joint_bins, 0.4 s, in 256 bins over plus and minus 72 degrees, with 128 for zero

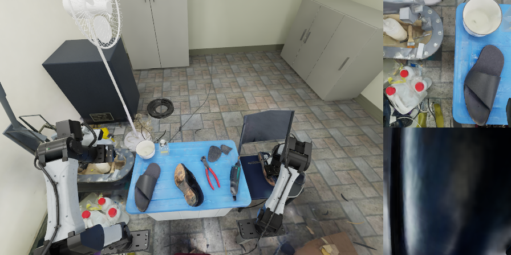R joints -33 139 78 -36 9 -30, 287 -531 67, -20 -7 -98, -3 -100 8, 44. L joints 14 77 98 -84 6 12, 271 359 508, 47 1 -88, 2 -100 -1, 98. Camera -110 9 1090, 65 -4 -76, -9 -100 -2

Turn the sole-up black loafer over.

128 120 128 117 128 128 0 110 123 122 141 130 115 255
